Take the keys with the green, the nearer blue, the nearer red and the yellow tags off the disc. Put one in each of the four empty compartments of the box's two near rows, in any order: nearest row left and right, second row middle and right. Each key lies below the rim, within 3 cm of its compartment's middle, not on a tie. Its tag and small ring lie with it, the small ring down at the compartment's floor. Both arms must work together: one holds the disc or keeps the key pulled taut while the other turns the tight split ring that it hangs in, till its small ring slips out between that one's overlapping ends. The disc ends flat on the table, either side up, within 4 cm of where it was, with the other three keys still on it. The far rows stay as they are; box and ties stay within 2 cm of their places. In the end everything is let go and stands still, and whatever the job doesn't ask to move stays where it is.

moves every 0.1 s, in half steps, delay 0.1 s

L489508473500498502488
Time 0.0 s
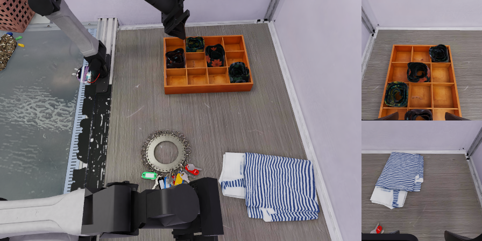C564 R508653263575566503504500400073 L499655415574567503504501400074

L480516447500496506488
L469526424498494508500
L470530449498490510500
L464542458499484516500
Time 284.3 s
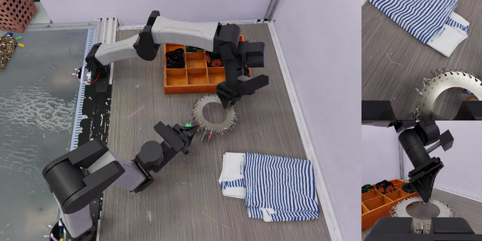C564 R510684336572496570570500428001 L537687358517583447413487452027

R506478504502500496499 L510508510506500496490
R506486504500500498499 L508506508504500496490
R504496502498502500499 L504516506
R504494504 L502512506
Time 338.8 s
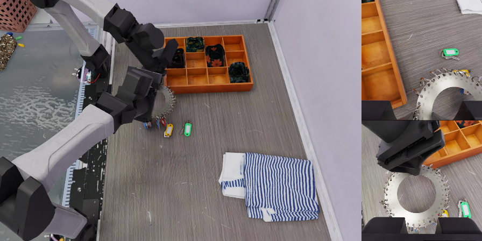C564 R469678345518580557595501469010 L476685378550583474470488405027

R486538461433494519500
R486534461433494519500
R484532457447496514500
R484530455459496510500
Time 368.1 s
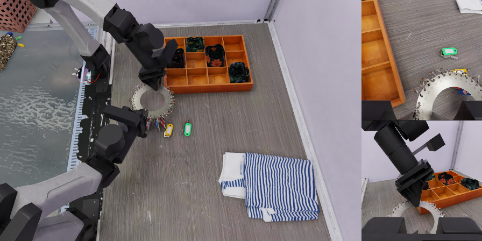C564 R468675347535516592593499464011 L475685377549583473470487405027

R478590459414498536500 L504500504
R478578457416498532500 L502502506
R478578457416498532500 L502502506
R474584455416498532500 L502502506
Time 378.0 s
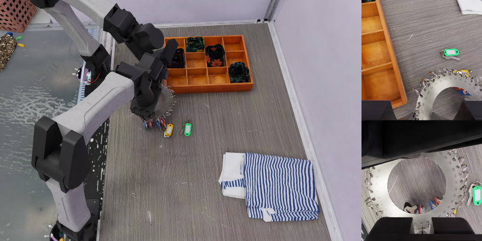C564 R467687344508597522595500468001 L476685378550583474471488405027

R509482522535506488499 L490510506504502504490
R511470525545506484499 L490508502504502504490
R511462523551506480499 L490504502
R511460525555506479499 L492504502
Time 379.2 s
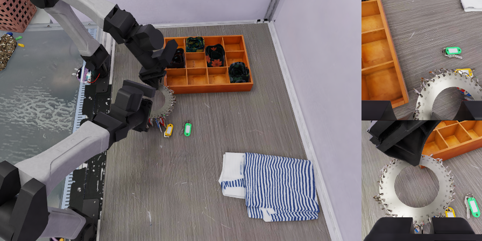C564 R466689344526573563593498464001 L475686379550583476471490405027

R515444527563498475499 L492502500
R515440527563498475499 L494502498
R515436525565498475499 L494502498
R515430525565498473499 L496500498
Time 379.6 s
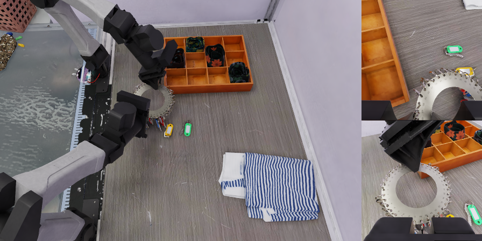C564 R466690345531554578593499463001 L475687379549584477471491405027

R515426523567498471499 L496500496
R513420521568498469499 L496500496
R511426517567498471499 L496498494
R509436512563498473499 L498496492496502502490
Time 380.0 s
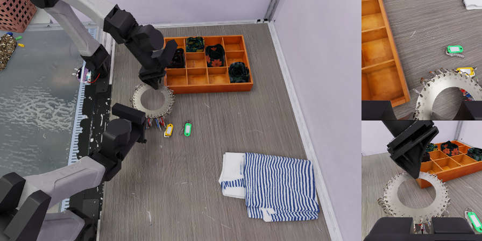C564 R466690345535534587593499463001 L475687380550584477471491405027

R508446510555498477499 L500494492
R506450506545498480499 L500494490494502500490
R506454504537498484499 L501492488492502500490
R506456500533498486499 L503490486492502500490
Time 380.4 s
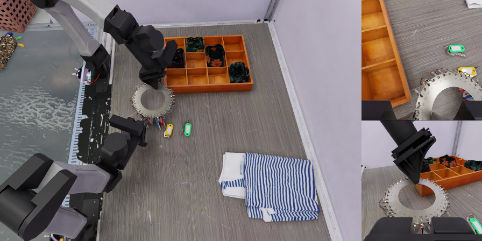C564 R466692346536517592593500463001 L475687380549584478471492405027

R504460500527498487499 L503488486492502498490
R504464498521500489499 L503488486490502498490
R502470496514500493499 L505486484490502498490
R502476496510500494499 L505486484490502498490
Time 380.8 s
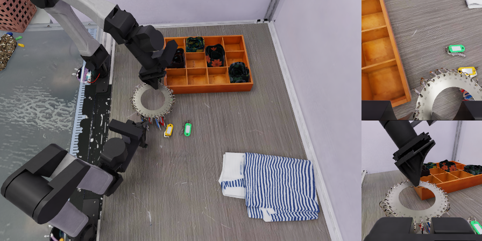C564 R466692346536511593593501463001 L475687380549584478471492405027

R502478496508500494499 L505484484490502498490
R502478496508500494499 L505484484490502498490
R502478496508500494499 L505486484490502498490
R502478496508500494499 L507484484490502498490
R502478496508500494499 L505484484490502498490
R502478496508500494499 L505484484490502498490
R502478496508500496499 L507484484490502498490
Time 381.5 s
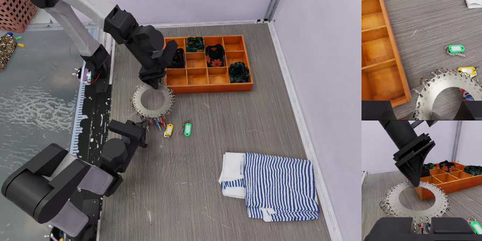C564 R466692346536510593593501463001 L475687380549584478471492405027

R504480498508500496499 L507484486490500496490
R504482498506500496499 L507486486492500496490
R504482500506500496499 L507486488492500498490
R502484500506500496499 L505486488492500498490
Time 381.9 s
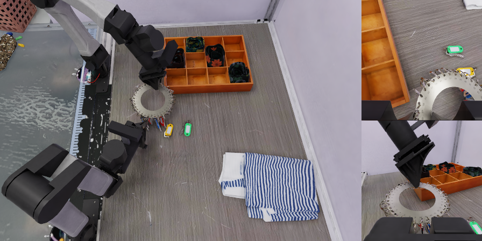C564 R466691345536509593593501463001 L475687379550584477471491405027

R502484500506500496499 L504486490492500498490
R502484502506500496499 L504486490492500498490
R502484502 L504488490494500498490
R502484502 L504486490494500498490
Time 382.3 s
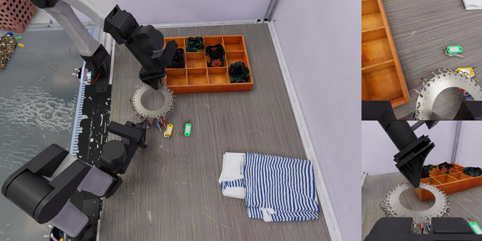C564 R466691345536509593593501463001 L475687379549584477471491405027

R502484502 L504486490494500498490
R502484502 L504486490494500498490
R502484502 L504486490494500498490
R502484502 L504488490494500498490
R502484502 L504486490494500498490
R502486502 L504488490494500498490
R502488502 L502490492494500498490
R500488502 L502490492494500498490
R500490502 L502492492494500498490
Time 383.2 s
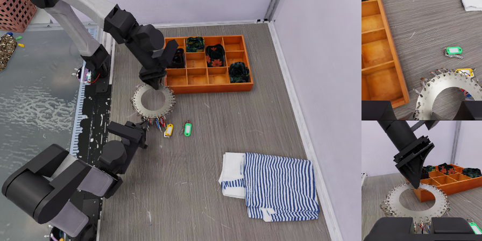C564 R466691345537508593593501463001 L475686379550583476471491405027

R500490502 L502492492494500498490
R500490504 L502492492494500498490
R500498500500498500499 L505484484490502498490
R498508496496498504499 L509478478488502495490
R496516494492498506499 L511472470484502493490
R494526490490500508499 L514466463480504493490
R496516492492498506499 L512472465484504495490
R498504496496498504499 L507478468486504497490
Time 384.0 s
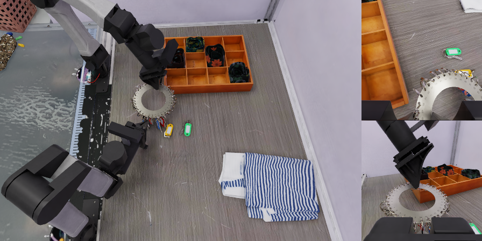C564 R467690344537507593593500463001 L476686379550583476471490405027

R500488498500498500499 L503488476490504500490
R500476502504498496499 L497498482496504504490
R502464506508496494499 L491508488500504508490
R504452508514496491499 L486512493504504510490
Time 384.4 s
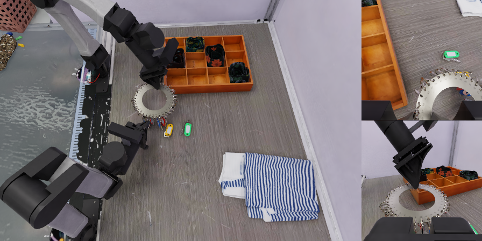C564 R468689344538506592592500462001 L477684378551582475471489405027

R504442510517496489499 L482518497505504512490
R505428512521496485499 L478524503509504514490
R505420512525496483499 L474534507507504516490
R505412512527496481499 L472544509503504520490
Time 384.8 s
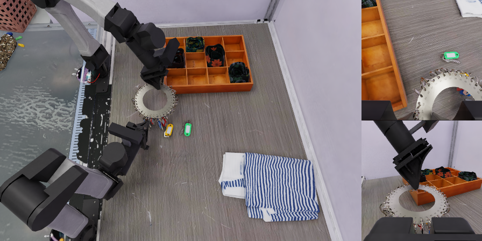C564 R468688343538505592592500462001 L477684378551582475471489405027

R505412514527496481499 L469552511499504522490
R505412514527496481499 L469558511495504524490
R503420514525496483499 L470558509491504522490
R506436510519498487499 L476552509491504518490
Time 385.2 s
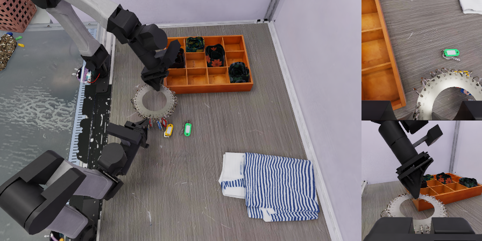C564 R468684344537501593593499463001 L476687378547584472472484405027

R508438510519500487499 L478552509491502518490
R510438510519500487499 L480552509491502516490
R510438510519500487499 L480552509491502516490
R510438510519500487499 L480552509491500516490
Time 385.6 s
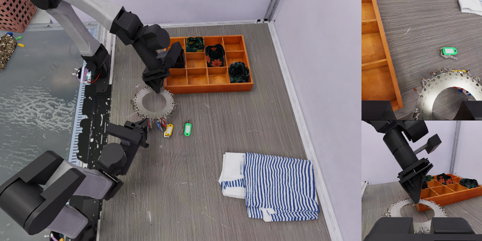C564 R468684344536500593593499464001 L476690377544582465473475407027

R510438508519500487499 L479546511497500514490
R510438508519502487499 L479538511501500512490
R506460506512500493499 L488526509504500508490
R504482504504500496499 L492518506502500506490
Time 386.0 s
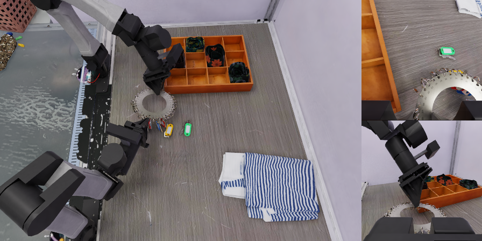C564 R468683344536500593593499464001 L476692376543581460474468409027

R504484506 L492518506502500506490
R502498502498500500499 L496514502498500504490
R500510500496500504499 L498508498
R498518500492500504499 L500506496496500502490
R496526498490500508499 L502504496494500500490
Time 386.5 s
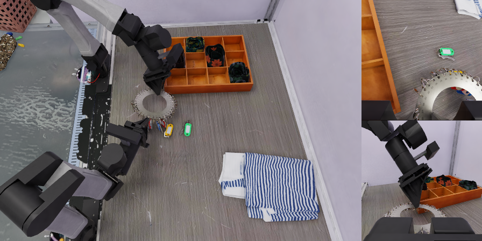C564 R468683344536499593593499464001 L476692376543580459474468409027

R496534496488500507499 L504500494494500500490
R494538494486500509499 L504498492492500500490
R494544494483500511499 L505496488492500498490
R494544494483500511499 L507496488492500498490
R492550492481500513499 L507492486490500498490
R492556490479500513499 L509490486488500497490
R492558490479500513499 L509490486488500497490
R490558490479500513499 L509490486488500497490
R490558490479500513499 L509490484488502497490
R490558490479500513499 L509490484488502497490
R490558490479500513499 L507490484490502498490
R490558490479500515499 L507490484490502498490
R490558492479500515499 L507490486490500498490
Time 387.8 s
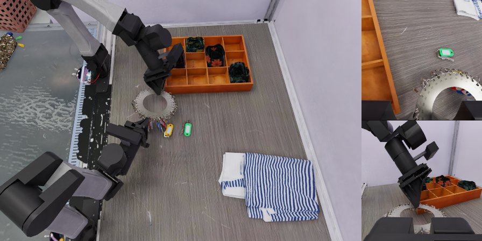C564 R469682344537499593593499463001 L477692376544580458474467409027

R490558492479500513499 L507490486490500498490
R490558492479498515499 L507490486490500498490
R490558492479498513499 L507492486490500498490
R488558491479498513499 L507492486490500498490
R488558491479498515499 L507492486490502498490
R488558491479498515499 L505492488492502498490
R488558491479498515499 L505492488492502498490
R488558491479498515499 L503494488492502498490
